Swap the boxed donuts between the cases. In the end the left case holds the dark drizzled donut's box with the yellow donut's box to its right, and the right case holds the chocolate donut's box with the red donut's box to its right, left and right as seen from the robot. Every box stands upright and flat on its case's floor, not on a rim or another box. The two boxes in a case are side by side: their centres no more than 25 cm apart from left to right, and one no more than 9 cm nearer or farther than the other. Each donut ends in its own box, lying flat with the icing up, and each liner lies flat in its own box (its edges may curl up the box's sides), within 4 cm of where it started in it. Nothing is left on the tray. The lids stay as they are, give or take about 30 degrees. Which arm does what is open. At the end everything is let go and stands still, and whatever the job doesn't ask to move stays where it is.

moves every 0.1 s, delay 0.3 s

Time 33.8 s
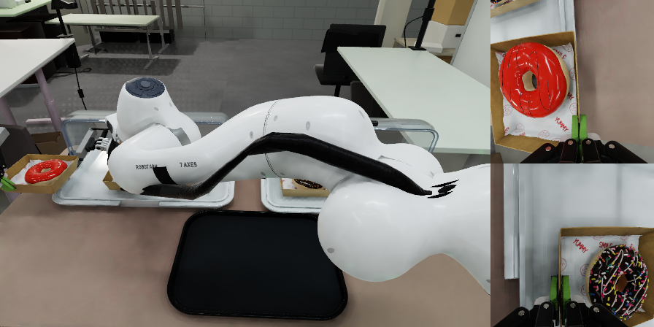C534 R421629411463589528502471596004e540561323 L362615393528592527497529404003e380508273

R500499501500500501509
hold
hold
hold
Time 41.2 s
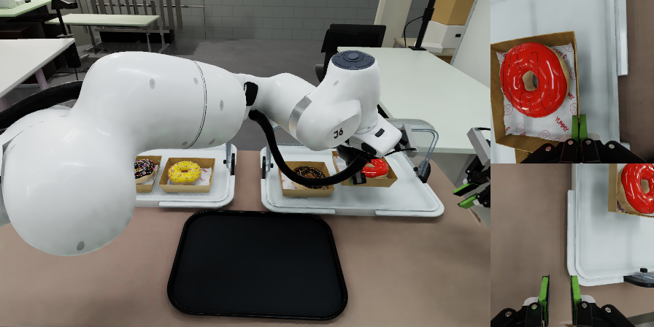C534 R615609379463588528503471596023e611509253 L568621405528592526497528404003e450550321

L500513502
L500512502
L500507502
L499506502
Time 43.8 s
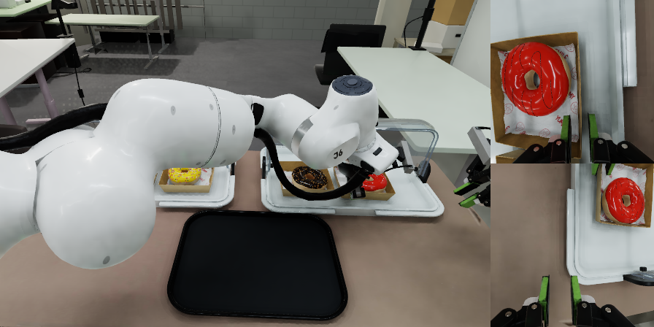C534 R615609379463589528503471596023e611509253 L570626405529592527497529404023e451554322

L489473485500500500512
L484476483499500500525
L483478484499499500515
L489490491500499500514
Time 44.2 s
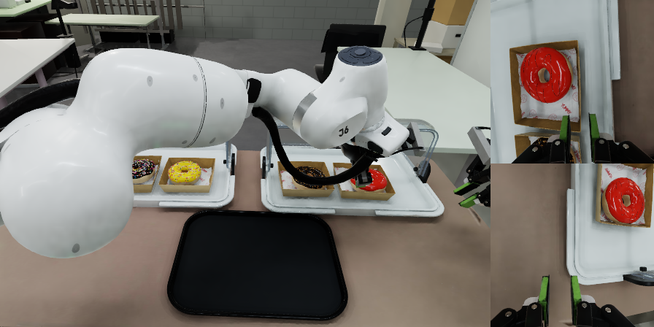C534 R615609379463589528503471596023e611509253 L567612400528592527496529404035e448545319

L497499497
L502504501
L502501501
L501498501
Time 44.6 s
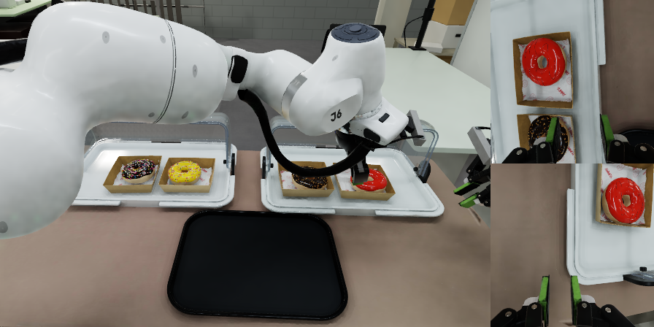C534 R615609379463589528503471596023e611509253 L563607396528592527497529404050e443536315

hold
hold
hold
hold
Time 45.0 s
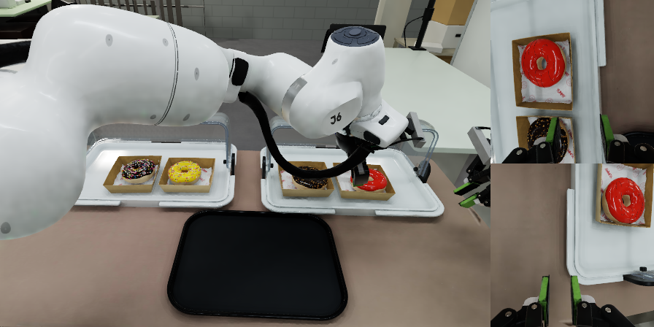C534 R615609379463589528503471596023e611509253 L563607396528592527497529404050e443536315

hold
hold
hold
hold
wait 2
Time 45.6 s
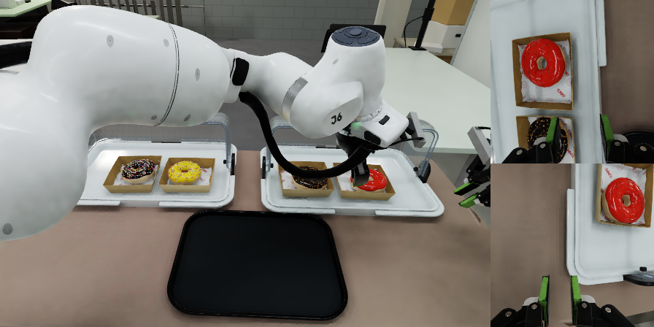C534 R615609379463589528503471596023e611509253 L563607396528592527497529404050e443536315

hold
hold
hold
hold
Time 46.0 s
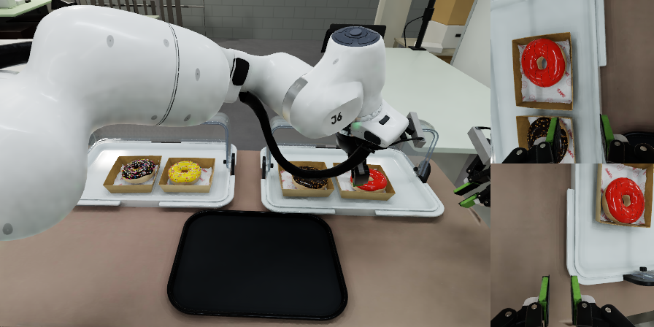C534 R615609379463589528503471596023e611509253 L563607396528592527497529404050e443537315

hold
hold
hold
hold
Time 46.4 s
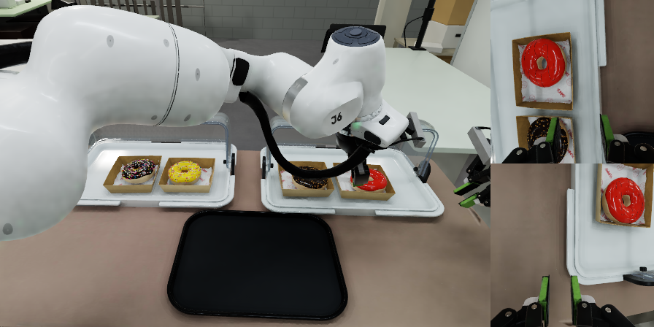C534 R615609379463589528503471596023e611509253 L563607396528592527497529404050e443537315

done
